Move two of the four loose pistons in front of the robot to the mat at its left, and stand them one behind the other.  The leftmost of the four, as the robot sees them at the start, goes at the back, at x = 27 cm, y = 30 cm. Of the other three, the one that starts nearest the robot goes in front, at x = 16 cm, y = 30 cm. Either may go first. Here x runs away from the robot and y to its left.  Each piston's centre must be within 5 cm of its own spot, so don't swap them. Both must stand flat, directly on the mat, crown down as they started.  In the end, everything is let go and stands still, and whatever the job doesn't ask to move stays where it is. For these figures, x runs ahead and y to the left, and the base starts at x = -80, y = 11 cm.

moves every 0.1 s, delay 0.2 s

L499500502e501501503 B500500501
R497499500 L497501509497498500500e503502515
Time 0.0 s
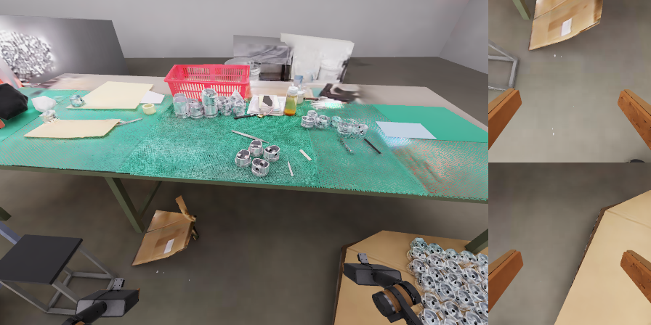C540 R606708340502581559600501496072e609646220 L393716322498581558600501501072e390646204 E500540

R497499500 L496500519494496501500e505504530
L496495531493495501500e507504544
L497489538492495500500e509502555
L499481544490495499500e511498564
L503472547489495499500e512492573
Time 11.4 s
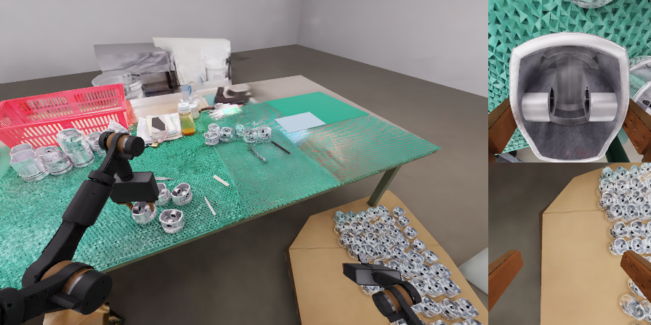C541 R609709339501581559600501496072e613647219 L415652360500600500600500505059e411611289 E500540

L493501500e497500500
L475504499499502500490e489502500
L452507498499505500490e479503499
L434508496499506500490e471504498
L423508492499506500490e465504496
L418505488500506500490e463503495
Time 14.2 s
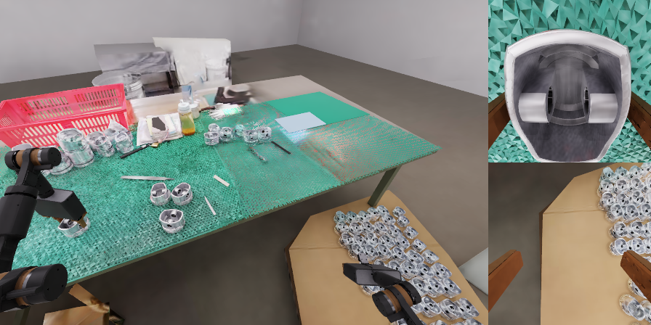C541 R609709339501581559600501496072e613647219 L356661351499600500599501486072e385615283 E500540

hold
L500495499
L500489499
L500486500
L500485501
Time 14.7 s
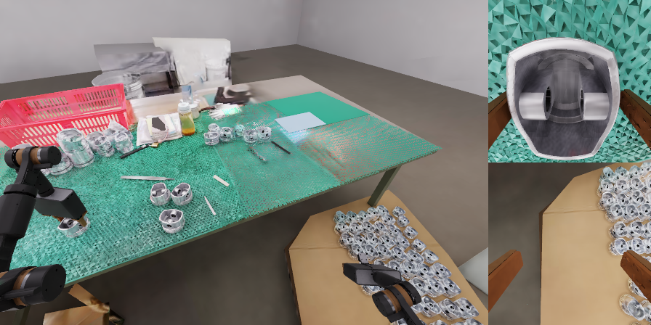C541 R609709339501581559600501496072e613647219 L356660351499600500599501485072e384614284 E500540

L500486501
L500486501
L500486500
L500488500e494497501
L500494501e494499499
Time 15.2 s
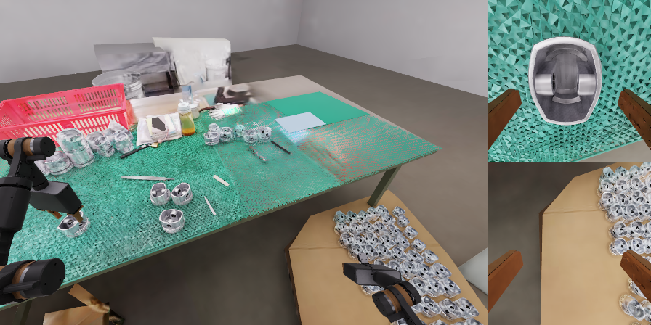C541 R609709339501581559600501496072e613647219 L356652351499600500599501485072e384612286 E500540

hold
hold
hold
L509501503500504500500e503502500
L533502510500517500500e511502502
L563502517500534500500e521502505
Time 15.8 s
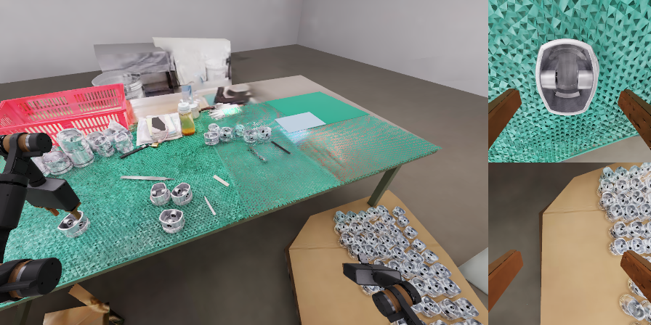C541 R609709339501581559600501496072e613647219 L356650351499600500599501485072e382611286 E500540

L590503519500547500500e530501507
L608503514500554500500e536501507
L617501506499557500500e539499507
L615500496499555500500e539497506
L601498488500549500500e535498503
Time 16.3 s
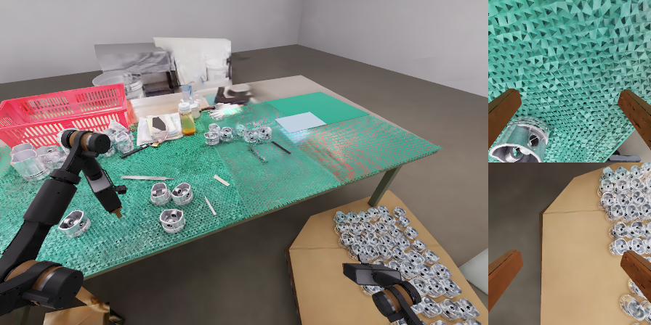C541 R609709339501581559600501496072e613647219 L392650359499600501568501426072e394611289 E500540

L578498486500539500500e528498501
L548499489500523500500e517499501
L518499495500508500500e507500500
L503500499
hold
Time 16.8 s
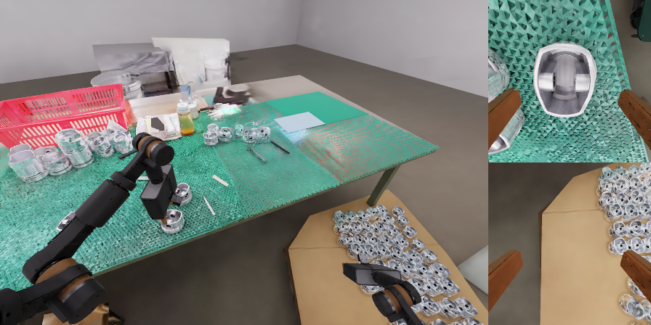C541 R609709339501581559600501496072e613647219 L440649355500600500494500400072e410610291 E500540

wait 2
L497505503500501499500
L494509505501502499500
L494511503
L497511501
L499513500
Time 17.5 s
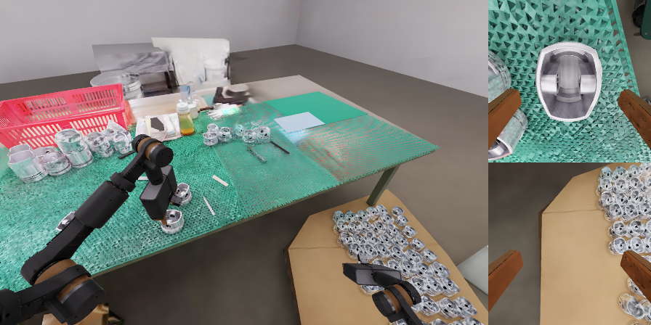C541 R609709339501581559600501496072e613647219 L439652356501600501492501400072e409610290 E500540

L500514500
L500514500
L500513499
L500511499
L500507500
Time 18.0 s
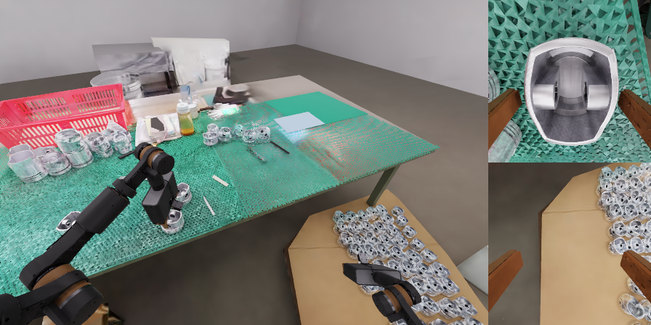C541 R609709339501581559600501496072e613647219 L438658356501600501492501400072e408612289 E500540

L499504500
L500503499499501500460
L500501499499501500460
L500500500500500500460
L500500500500500500460
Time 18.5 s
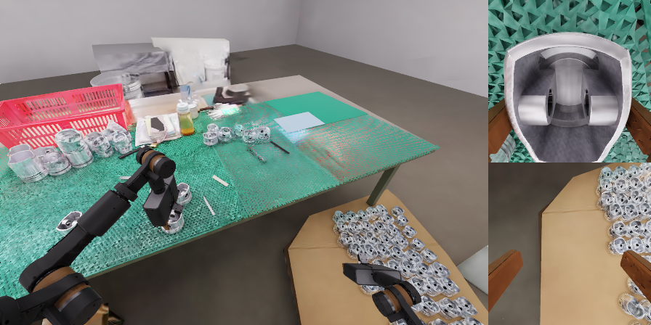C541 R609709339501581559600501496072e613647219 L438661356501600501491501400061e408613288 E500540

L500500500500500500460
L500500500500500500460
L500495500
L500489500
L500486501
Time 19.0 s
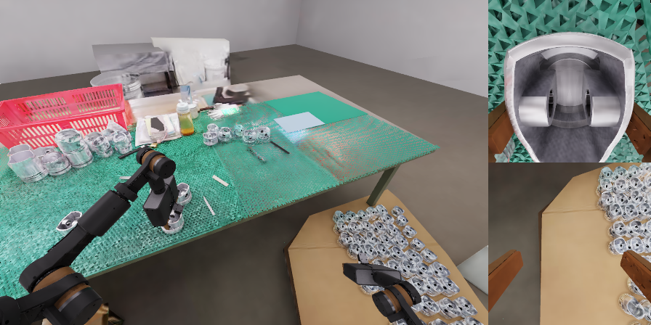C541 R609709339501581559600501496072e613647219 L438661356500600500491500400059e408613288 E500540

L500485501
L500485500
L501486500e506497501
L501488501e506498501
L501494500
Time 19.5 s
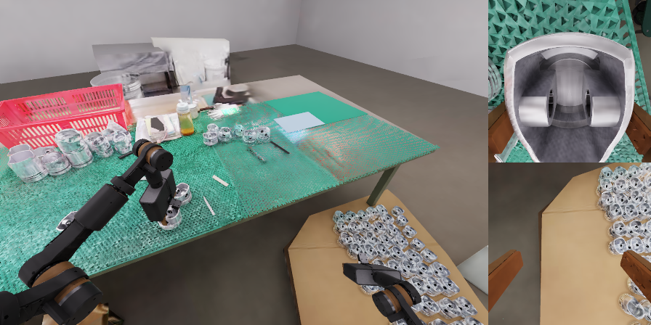C541 R609709339501581559600501496072e613647219 L437654356500600500491500400059e408611290 E500540

hold
hold
hold
L492501499e497504498
L470503495500498498490e489513491
L441507488499496497490e478523482
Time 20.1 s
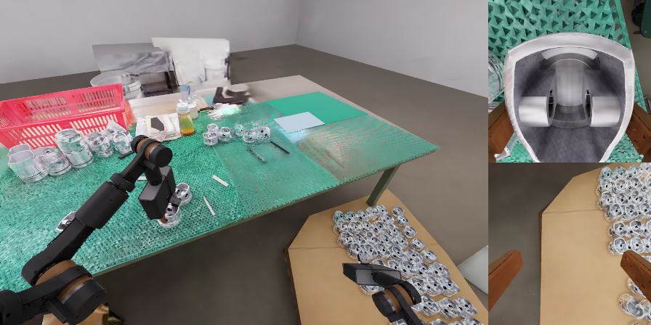C541 R609709339501581559600501496072e613647219 L438652356500600500491500400059e410611290 E500540

L414510477499494498490e470529475
L398510465500491499490e467532468
L394509454500489500490e467531464
L402505448500490502490e470525466
L422502451500491503490e476519471
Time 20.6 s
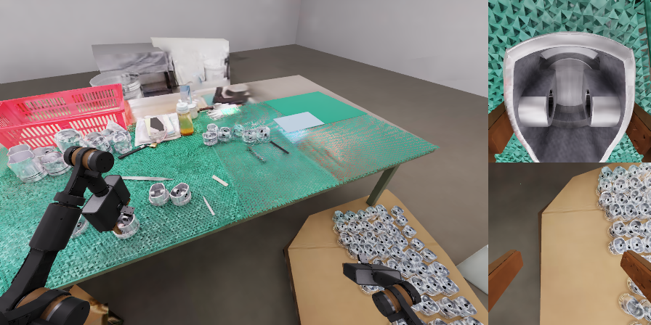C541 R609709339501581559600501496072e613647219 L403654347503600501499501400059e399622280 E500540

L453501467500494503490e486511481
L482500487e495504493
L497500498
hold
hold
